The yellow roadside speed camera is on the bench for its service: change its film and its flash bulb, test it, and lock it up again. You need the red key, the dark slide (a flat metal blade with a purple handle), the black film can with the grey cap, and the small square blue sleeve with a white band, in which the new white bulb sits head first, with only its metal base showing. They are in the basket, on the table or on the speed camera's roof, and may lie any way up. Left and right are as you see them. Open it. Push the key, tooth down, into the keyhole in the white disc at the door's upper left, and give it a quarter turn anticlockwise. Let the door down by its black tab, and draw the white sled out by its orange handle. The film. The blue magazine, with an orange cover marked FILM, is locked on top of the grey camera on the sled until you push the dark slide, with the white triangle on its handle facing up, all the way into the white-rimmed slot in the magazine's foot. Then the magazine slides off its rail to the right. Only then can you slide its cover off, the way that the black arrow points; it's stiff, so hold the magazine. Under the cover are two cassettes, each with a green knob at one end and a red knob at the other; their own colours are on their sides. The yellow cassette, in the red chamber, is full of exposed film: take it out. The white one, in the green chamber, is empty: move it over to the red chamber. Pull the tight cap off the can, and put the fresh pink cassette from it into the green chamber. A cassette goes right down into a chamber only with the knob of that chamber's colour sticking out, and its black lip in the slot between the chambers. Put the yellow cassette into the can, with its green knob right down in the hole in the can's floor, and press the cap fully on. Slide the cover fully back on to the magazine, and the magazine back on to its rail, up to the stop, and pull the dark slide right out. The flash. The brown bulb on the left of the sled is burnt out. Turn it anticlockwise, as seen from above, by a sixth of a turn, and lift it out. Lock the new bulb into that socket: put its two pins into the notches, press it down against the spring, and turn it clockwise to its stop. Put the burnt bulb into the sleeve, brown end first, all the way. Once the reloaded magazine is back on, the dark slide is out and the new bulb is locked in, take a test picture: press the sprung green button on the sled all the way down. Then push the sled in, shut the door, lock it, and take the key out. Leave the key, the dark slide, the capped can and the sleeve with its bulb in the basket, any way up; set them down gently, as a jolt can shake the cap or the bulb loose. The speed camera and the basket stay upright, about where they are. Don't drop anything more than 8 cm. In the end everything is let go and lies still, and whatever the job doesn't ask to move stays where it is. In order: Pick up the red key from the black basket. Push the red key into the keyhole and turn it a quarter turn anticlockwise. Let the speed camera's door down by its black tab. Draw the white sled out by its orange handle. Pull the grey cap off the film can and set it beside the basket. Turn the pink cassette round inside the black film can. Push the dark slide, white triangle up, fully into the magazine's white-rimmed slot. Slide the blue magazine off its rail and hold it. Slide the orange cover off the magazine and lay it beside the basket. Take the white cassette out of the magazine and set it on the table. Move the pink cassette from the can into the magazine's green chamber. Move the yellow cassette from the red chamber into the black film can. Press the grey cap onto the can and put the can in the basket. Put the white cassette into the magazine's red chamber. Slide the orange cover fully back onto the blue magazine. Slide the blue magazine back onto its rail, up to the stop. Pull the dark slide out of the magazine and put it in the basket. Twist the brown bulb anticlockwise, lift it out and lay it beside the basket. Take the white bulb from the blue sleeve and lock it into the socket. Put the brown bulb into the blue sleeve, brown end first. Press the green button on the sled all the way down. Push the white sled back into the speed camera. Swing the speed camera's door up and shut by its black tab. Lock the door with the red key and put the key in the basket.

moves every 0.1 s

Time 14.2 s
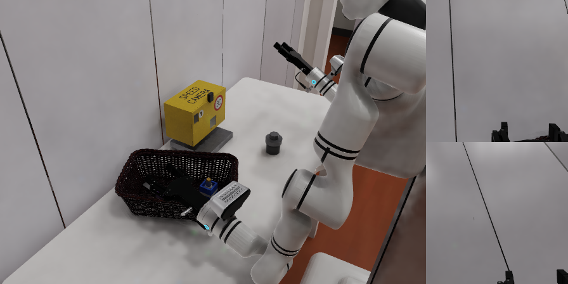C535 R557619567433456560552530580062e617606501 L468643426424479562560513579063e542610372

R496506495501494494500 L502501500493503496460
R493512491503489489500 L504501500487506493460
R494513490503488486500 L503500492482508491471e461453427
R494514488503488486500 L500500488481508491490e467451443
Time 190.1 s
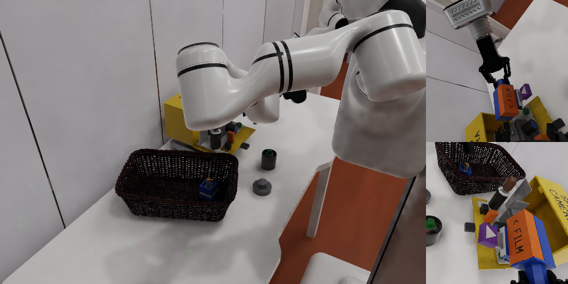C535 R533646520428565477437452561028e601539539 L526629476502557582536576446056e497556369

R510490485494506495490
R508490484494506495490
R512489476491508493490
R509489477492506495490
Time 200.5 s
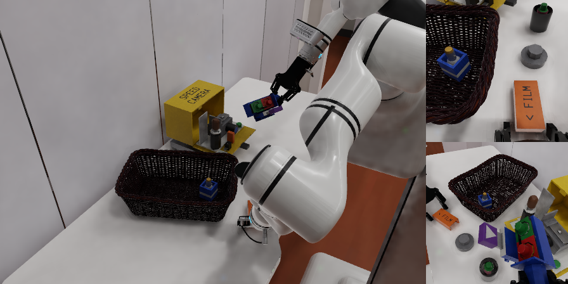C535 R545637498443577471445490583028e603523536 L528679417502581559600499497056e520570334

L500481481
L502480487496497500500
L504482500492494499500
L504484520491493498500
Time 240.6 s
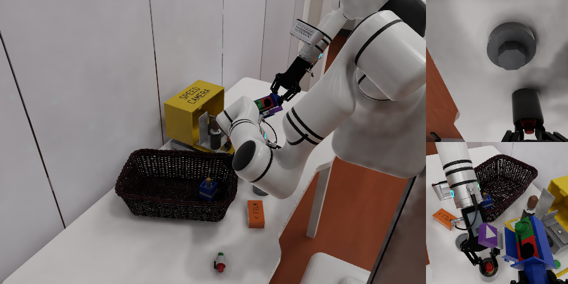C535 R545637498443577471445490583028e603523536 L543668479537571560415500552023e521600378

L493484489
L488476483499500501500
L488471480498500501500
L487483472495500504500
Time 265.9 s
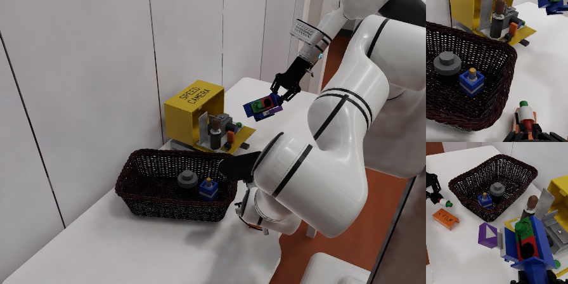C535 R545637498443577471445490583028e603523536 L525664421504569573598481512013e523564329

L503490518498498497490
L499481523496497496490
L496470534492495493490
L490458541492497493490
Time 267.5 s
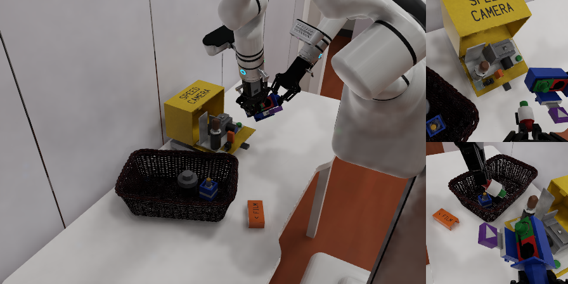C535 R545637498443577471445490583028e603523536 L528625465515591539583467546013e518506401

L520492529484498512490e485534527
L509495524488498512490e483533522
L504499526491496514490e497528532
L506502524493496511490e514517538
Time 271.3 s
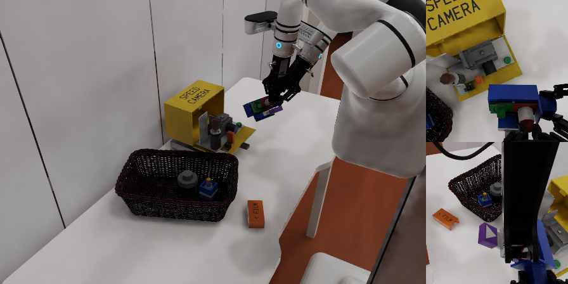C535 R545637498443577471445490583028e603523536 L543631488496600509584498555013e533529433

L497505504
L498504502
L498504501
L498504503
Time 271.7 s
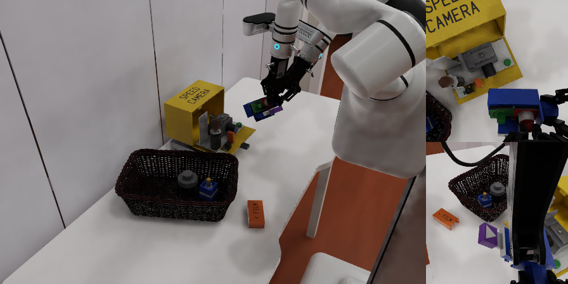C535 R545637498443577471445490583028e603523536 L543632489496600509584498555013e533530434

L497505503
L497505503
L497505503
L498505503
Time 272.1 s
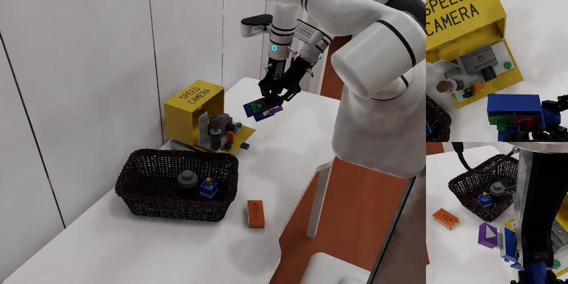C535 R545637499443577471445490583028e603523536 L541634491496600509584498555013e534533435

L499503501
L500500500
L500500500
hold
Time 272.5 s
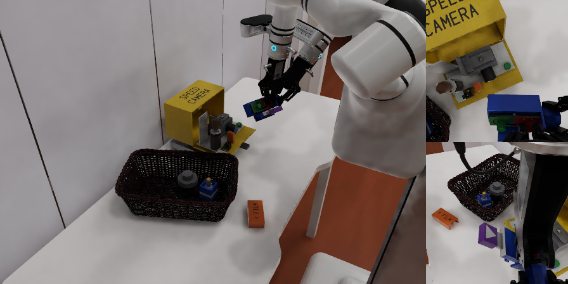C535 R545638499443577471445490583028e603523536 L541634491496600509583498555013e534533435

hold
hold
L500501500500500500514
L500501500500500500511
L500500500500500500509
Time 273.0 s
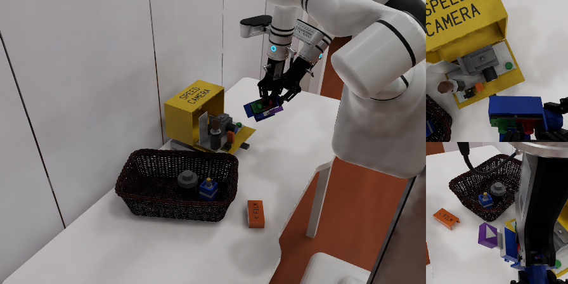C535 R545637498443577471445491583028e603523536 L541634491496600508583499555021e534533435

L502499502
L502500502
L502500501
L503487498
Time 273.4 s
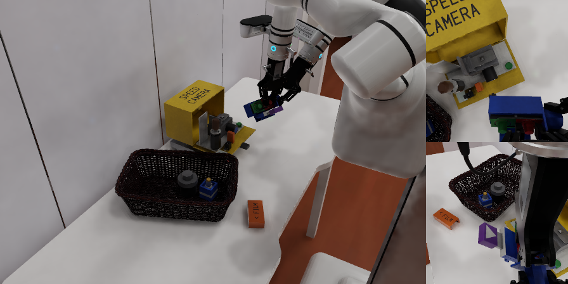C535 R545637498443577471445491583028e603523536 L541634491496600508584499555021e533532435

L505475496
L502466491503502497500
L499464485504505496500
R501502501 L485472478506507494500
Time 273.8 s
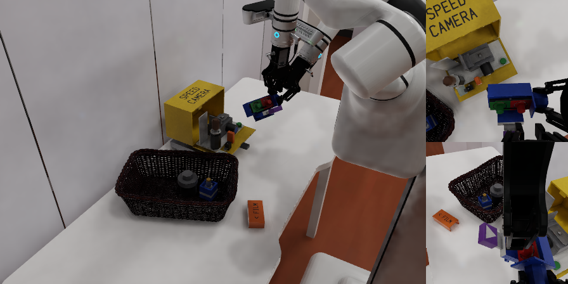C535 R545637498442576471445490583028e603523536 L543623487500599511586494551022e529524429

R501502501 L480482475509509491500
R501501501 L476494469509508492500
L478500468509507493500
L483503471507505495500
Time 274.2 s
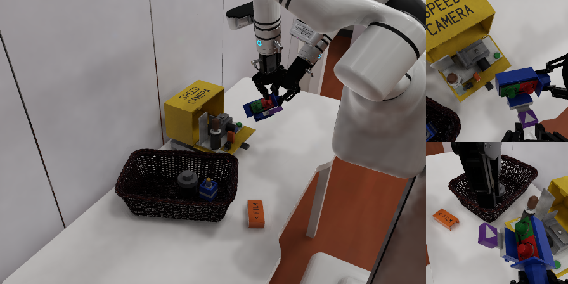C535 R545637498443576471445490583028e603523536 L538620474516596523591476534022e510521407

L484509472507503497500
L489513470507504498500
L487516466506504498500
L488518468507503499535
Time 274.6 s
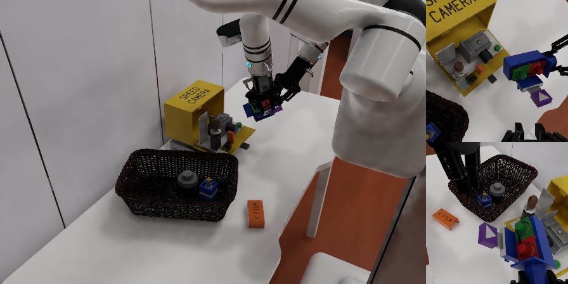C535 R545637498443577471445490583028e603523536 L535625463522592532592470524028e503524390

L489521467506502499535
L491521468505502499523
L492522469505501500505
L494523468505501500500
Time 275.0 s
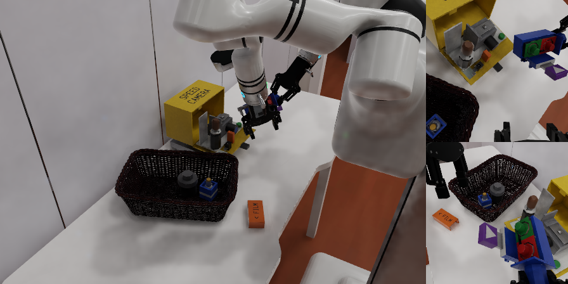C535 R545637498443577471445490583028e603523536 L533633451524589539593467517056e500529376

L494523469505502500500
L494524469505501501500
L496525468504501501500
L496524469504502501500
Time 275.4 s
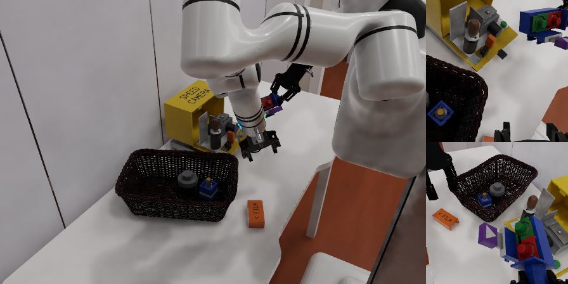C535 R545637498443577471445490583028e603523536 L531642440525585546594467510056e500535363

L496525469504501502500
L496526467503501503500
L497525469504503503500
L497526469503501504500
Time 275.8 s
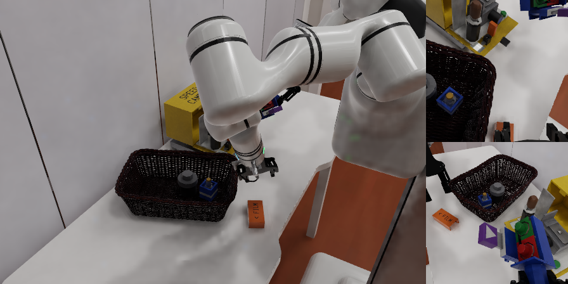C535 R545637498443577471445490583028e603523536 L529652428522583551596472504056e503543351

L499528467502499504500
L500526471503503506500
L499526472503502507500
L501524474503501507500e517519476
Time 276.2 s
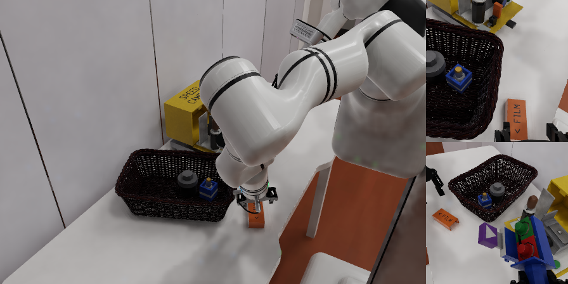C535 R545637498443577471445490583028e603523536 L528662418514582555598482501056e509550342

L501521478502501507500e515516481
L502517483502503507500
L503511488e504506496
L503510492500500503500e502506499
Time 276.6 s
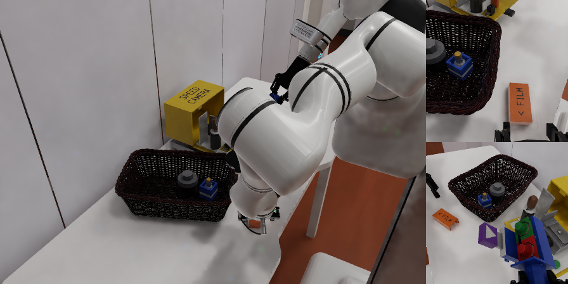C535 R545637498443577471445490583028e603523536 L528668412509581557600491498056e513555336

L499509496501500504500
L503510494500500503500
L503509494
L502508495500499502500
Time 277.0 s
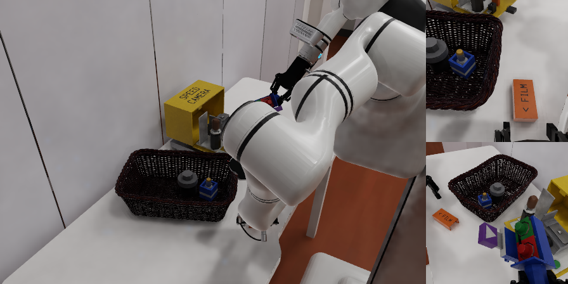C535 R545637498443577471445490583028e603523536 L527671411505581559600496497056e515558335

L502508495
L504508495500500501500
L502507496500501503500
L503505497
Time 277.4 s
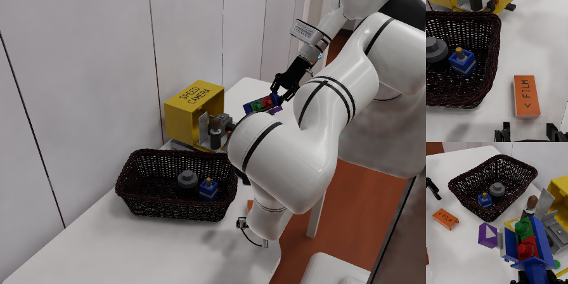C535 R545637498443577471445490583028e603523536 L527673410502581559600501496056e516560334

L503503497
L503501498
L503501497
L503501497
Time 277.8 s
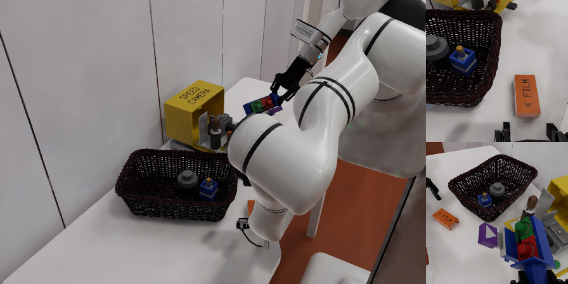C535 R545637498443577471445490583028e603523536 L527673410501581559600501497056e516561334

L503501498
L502501498
L502501499
hold
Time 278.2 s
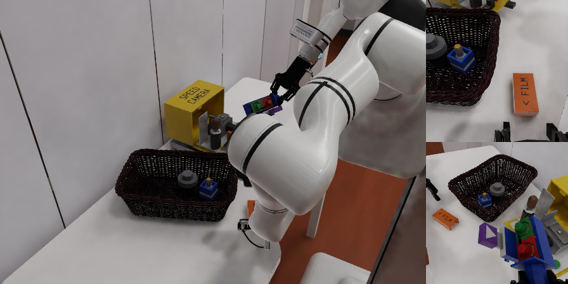C535 R545637498443577471445490583028e603523536 L527674410502581559600500497056e516561334

hold
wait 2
L500501503
L501502505
L501503506
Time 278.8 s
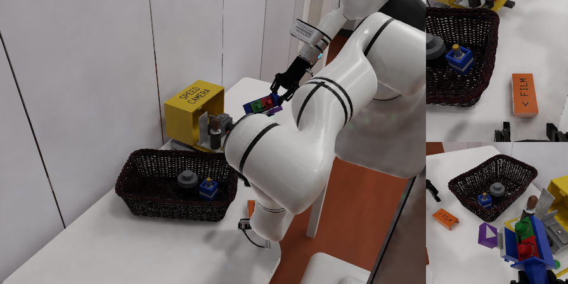C535 R545637498443577471445490583028e603523536 L528674410502581559600500497056e515562335

L500503506
L500503506
L500503506500499500500
L500504506
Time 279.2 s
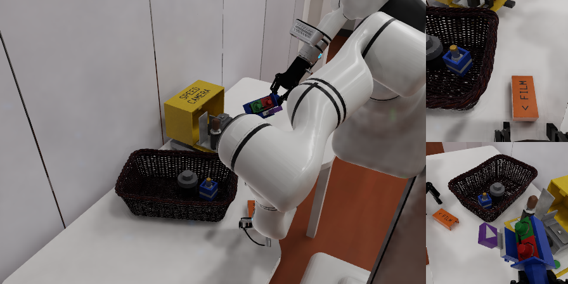C535 R545637498443577471445490583028e603523536 L528676413502581559600500497056e513563338

L500504507
L500504506
L500504506
L499504505
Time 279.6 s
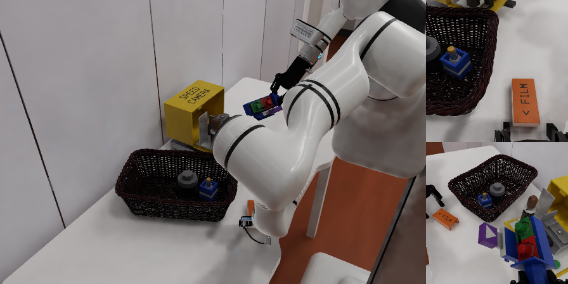C535 R545637498443577471445490583028e603523536 L529677415502581559600500498056e512565341

L500504505
L499504505
L499504506
L499504505
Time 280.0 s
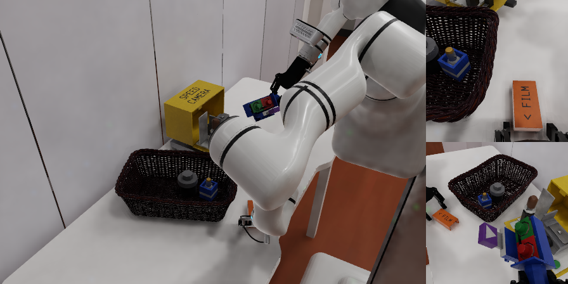C535 R545637498443577471445490583028e603523536 L528679417502581559600500498056e511567343

L500505504
L500505504
L500503502500500500460
L499501501500500500460
